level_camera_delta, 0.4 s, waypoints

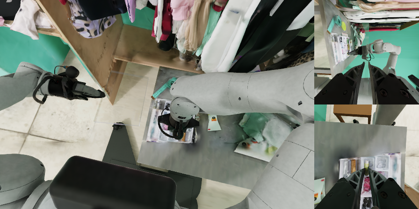R 73 733 135, -3 97 -23, -99 0 15, 12. L -185 566 233, 98 7 -19, 7 -100 -1, 15. Camera 767, 0 94 33, 100 0 0

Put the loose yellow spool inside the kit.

R498513500500500500496 L500500500500500500485
